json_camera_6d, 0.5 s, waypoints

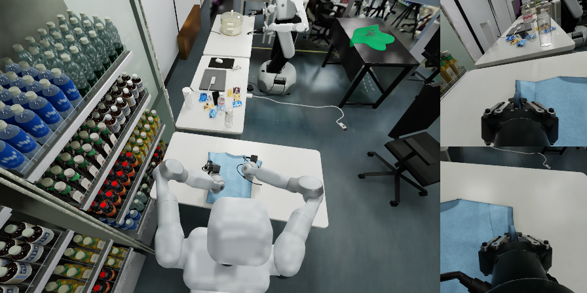R 282 166 1445, 36 11 93, 92 15 -37, 12. L -80 104 1463, -18 -40 90, 96 13 25, 13. Camera 1309, 0 -57 -82
{"right": {"position": [0.282, 0.166, 1.445], "rotation": [0.182, -0.982, 0.042, 0.915, 0.154, -0.372], "gripper": 0.012}, "left": {"position": [-0.080, 0.104, 1.463], "rotation": [0.218, -0.908, -0.358, 0.959, 0.132, 0.250], "gripper": 0.013}}

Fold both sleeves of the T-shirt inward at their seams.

{"right": {"position": [0.282, 0.164, 1.444], "rotation": [0.178, -0.983, 0.038, 0.916, 0.151, -0.373], "gripper": 0.000}, "left": {"position": [-0.029, 0.098, 1.438], "rotation": [0.427, -0.806, -0.410, 0.897, 0.318, 0.308], "gripper": 0.000}}
